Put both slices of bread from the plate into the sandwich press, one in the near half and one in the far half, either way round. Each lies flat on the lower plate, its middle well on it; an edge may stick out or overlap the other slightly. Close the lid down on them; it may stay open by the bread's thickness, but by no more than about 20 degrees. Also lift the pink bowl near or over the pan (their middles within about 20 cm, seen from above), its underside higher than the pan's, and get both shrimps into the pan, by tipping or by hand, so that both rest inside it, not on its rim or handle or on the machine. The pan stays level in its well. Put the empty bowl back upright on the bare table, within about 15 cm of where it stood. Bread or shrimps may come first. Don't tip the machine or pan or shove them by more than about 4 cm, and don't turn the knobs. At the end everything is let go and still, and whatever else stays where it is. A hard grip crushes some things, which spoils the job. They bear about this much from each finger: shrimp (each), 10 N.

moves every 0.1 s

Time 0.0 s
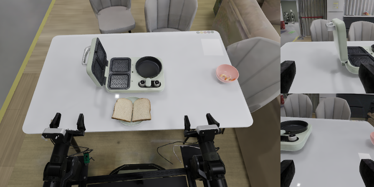C559 R565676328492515599600496508084 L426668327502501600600503498083

R502495505498501499500
R505490510497503499500
R509493519493505497500
R514492526491507496500
R518486534491508495492
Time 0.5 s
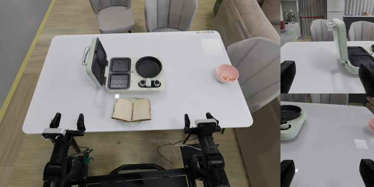C559 R568682333498532595600494504082 L426668327502501600600503498083

R520481540492508495492
R515478533497505495500
R516478535498504495492
R519480539497504495492
R520481541497505495500
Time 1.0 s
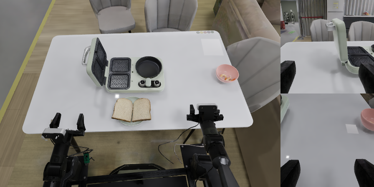C559 R575682345508546588599489496069 L426668327502501600600503498083

R522481543497504495492
R524483544497504495492
R525484546496504494500
R519483536499502495500
R520482535499502495492
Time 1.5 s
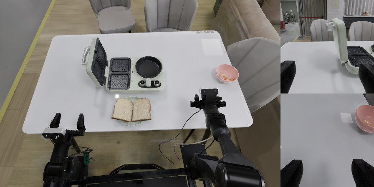C559 R582684359514557581599484494060 L426668327502501600600503498083

R523484536498503496492
R527485541496503496500
R522484533498502496500
R522483533498502496492
R525482535498501495492
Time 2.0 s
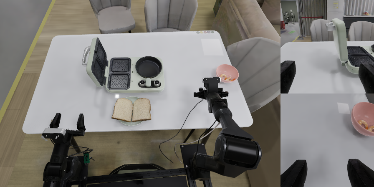C559 R589687370518564575598482492050 L426668327502501600600503498083

R528481539498502495500
R523479531500501496500
R523479530500502496495
R525479533500502496495
R527478536500502495500
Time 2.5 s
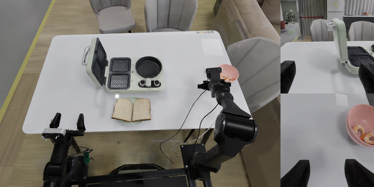C559 R598691385521571567597477493043 L426668327502501600600503498083

R527477533500502495500
R524475529501502495500
R521473524502502495500
R516470518503501496500
R515468515504501496500
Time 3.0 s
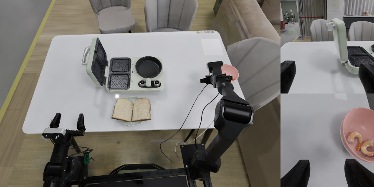C559 R605695394524575562596474494042 L426668327502501600600503498083

R513467513505501496500
R512466513505501495500
R512465512505501495500
R512464511505502496500
R511463510505502496500
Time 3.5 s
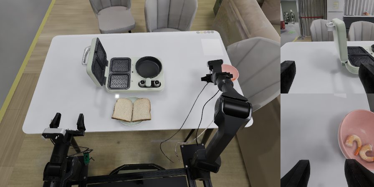C559 R607697397525576560596473495042 L426668327502501600600503498083

R511463510506502496500
R510462509506502496500
R509461507506501496500
R507460505506501496500
R507459504507501496500
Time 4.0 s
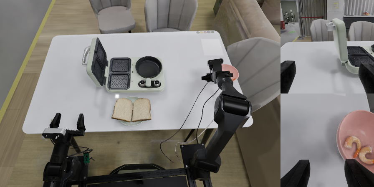C559 R608698399526577558596472495042 L426668327502501600600503498083

R506459504507501496500
R506459504507501496500
R505463503507501497500
R504472502505501498500
R502485501503501499500
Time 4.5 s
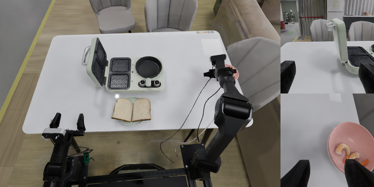C559 R610689401528573562595469492042 L426668327502501600600503498083

R501495500
hold
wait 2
R501504503
R503507506
R506513511499500500500
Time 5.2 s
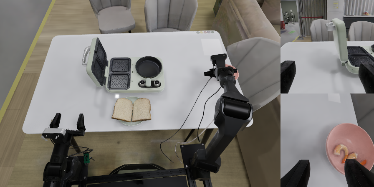C559 R611689401529573562595469492042 L426668327502501600600503498083

R509518515
R510523517498500501500
R510524517
R510524517498500501500
R509524517
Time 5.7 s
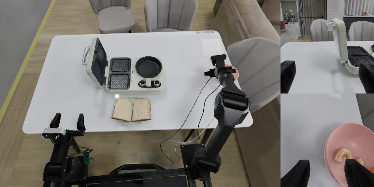C559 R614697406529575560595470492042 L426668327502501600600503498083

R508522517
R507521516499500500500
R507517515
R506515514
R505511510
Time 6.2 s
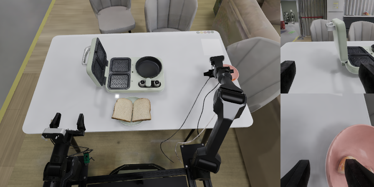C559 R617707412529577558595470492042 L426668327502501600600503498083

R504508508
R503503506
R502499505
R501497503501500500460
R500496503501500500460
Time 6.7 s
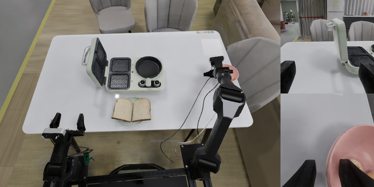C559 R618709414529577558595470492017 L426668327502501600600503498083

R500497502501500500473
R500498501501500500494
R500498501501500500495
R500499501500500500495
R500498501500500500495
R499491501502500500495
R498484500503500500495
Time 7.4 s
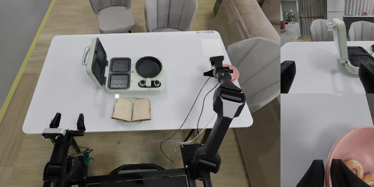C559 R618708414529576558595470492006 L426668327502501600600503498083

R489472501505501502495
R480462502506502503495
R468463503506502506495
R461469504505502508495
R457474504504501509495
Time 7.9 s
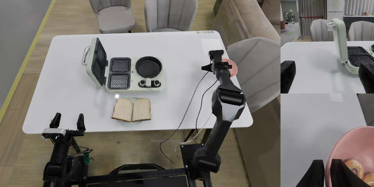C559 R611697416527573562596476487006 L426668327502501600600503498083

R469483502502501507495
R471485502502502507495
R471485502503502507495
R469484503504501507495
R471483504504501505495
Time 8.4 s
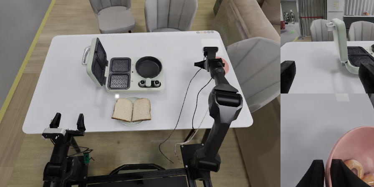C559 R599691417521574564598486484006 L426668327502501600600503498083

R477487503502500504495
R482491501501501504495
R485491501
R486490502502500502495
R487489502503500502495
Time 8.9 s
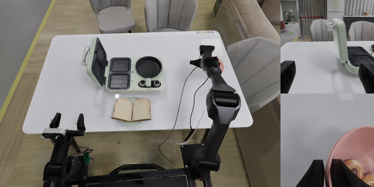C559 R591689417518574564598492482006 L426668327502501600600503498083

R488489502
R489490502502499501495
R489491502502499501495
R491492501
R493492501
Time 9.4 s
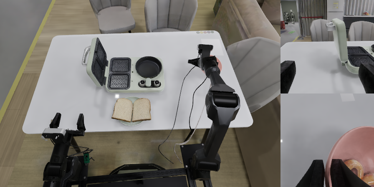C559 R588688418517574565598494482006 L426668327502501600600503498083

R495493501
R496494501
R497495501
R497495501
R499496500
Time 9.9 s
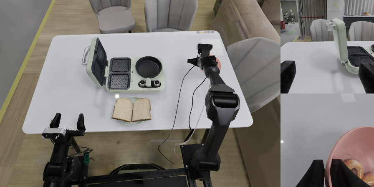C559 R587687418516573566598494482006 L426668327502501600600503498083

R500498500
hold
hold
hold
R488497501501500502495
R475494502502499505495
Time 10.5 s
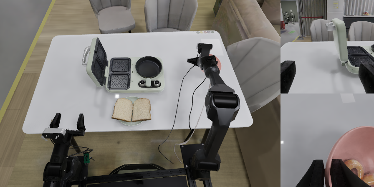C559 R586686418516573567598495482006 L426668327502501600600503498083

R465490503503499507495
R458488503503499508495
R456487503504500510495
R470491502503500507495
R471490502503500507495
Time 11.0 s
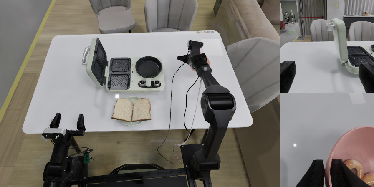C559 R570681419508571570599505484006 L426668327502501600600503498083

R468489502503500508495
R461487503504500509495
R468489502503499508495
R467488502503499508495
R466487502504499508495
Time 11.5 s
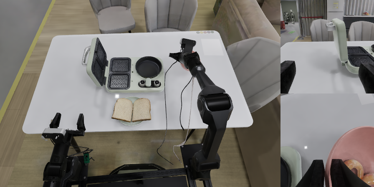C559 R557677420501569573598515485006 L426668327502501600600503498083

R460484503504500510495
R468487502504500508495
R467487503504499507495
R465487502504499508495
R461484504505498509495
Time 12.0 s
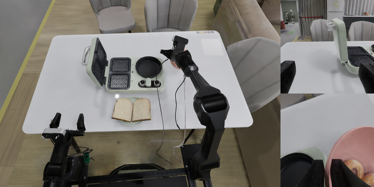C559 R542671420493565576595527486006 L426668327502501600600503498083

R469489503504499507495
R467490503504498507495
R463491504504498509495
R459490506505498510495
R468492505504498508495
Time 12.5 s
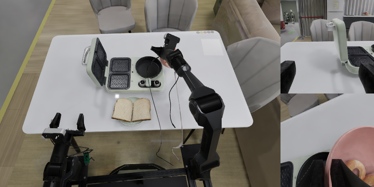C559 R529667420485561578592537488006 L426668327502501600600503498083

R465493505504498508495
R461493506505497509495
R456492507506498512495
R466494506505498509495
R464494506506498512495
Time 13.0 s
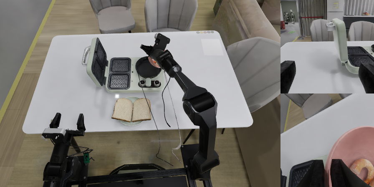C559 R513665421476555580586550491006 L426668327502501600600503498083

R461494507507497515495
R466494508507498514495
R472493507507498518495
R476492506507498521495
R485491504508499524495
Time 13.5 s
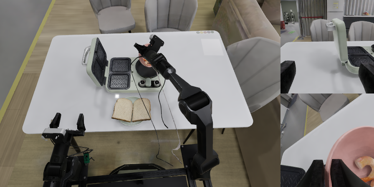C559 R502664423466544583575566495006 L426668327502501600600503498083

R494494503507500527495
R502496501506501528495
R508493501507501528495
R512490499507501528495
R514487498508501527495
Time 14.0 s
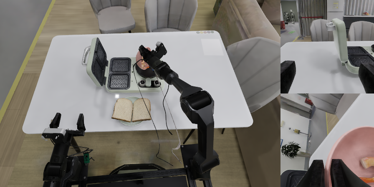C559 R503667423456526586545589496006 L426668327502501600600503498083

R515486497509502526495
R516486497509502525495
R518486497508502526495
R520486497508503526495
R520488497508503525495
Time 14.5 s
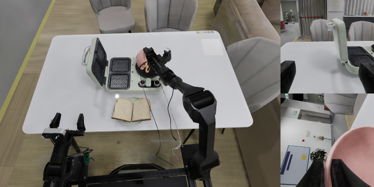C559 R509666421453506588515599501006 L426668327502501600600503498083

R519491498507503524495
R516494499506502518495
R515497500505502515495
R514497499505502514495
R514498499505502515495
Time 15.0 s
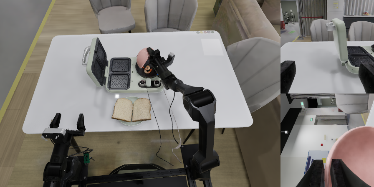C559 R512665421455494589496600505006 L426668327502501600600503498083

R513498499504502513495
R514499499504503512495
R515499499504503512495
R513498500504503510495
R511498500503503507495
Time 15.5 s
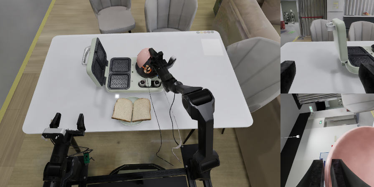C559 R515665420457485589481598507006 L426668327502501600600503498083

R509498500503502504495
R508498500503502503495
R508498501502502502495
R507498500502502502495
R506499500502502501495
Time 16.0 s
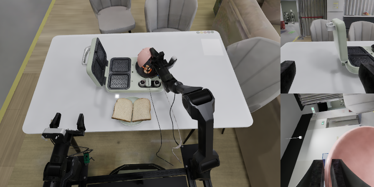C559 R516665420458483589479597509006 L426668327502501600600503498083

R504499500
R502500501
hold
hold
hold
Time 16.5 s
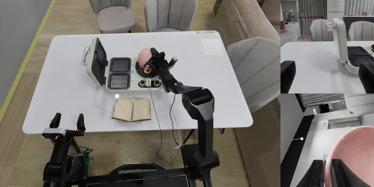C559 R517665420460482590479597510006 L426668327502501600600503498083

hold
hold
R504494500499501496495
R508490500498503493495
R515486499496505486495
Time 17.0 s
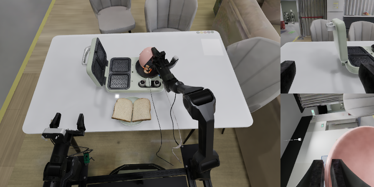C559 R519664421461485591483598509006 L426668327502501600600503498083

R519484497495506481495
R524489497493507478495
R526495496492507476495
R528503496491507476495
R529508497490506475495
